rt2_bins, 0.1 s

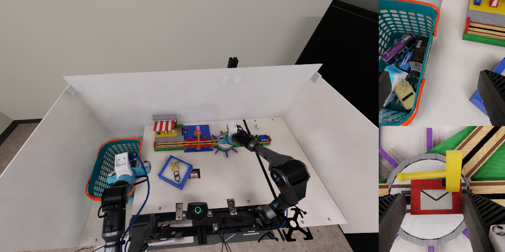R 421 -195 71, 50 -1 -86, -2 -100 0, 57. L 213 326 225, 70 12 -71, 17 -99 1, 89. Camera -68 77 866, 62 -3 -79, -7 -100 -1

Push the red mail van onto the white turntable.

0 128 129 128 128 128 128 100 128 128 128 128 128 128 8
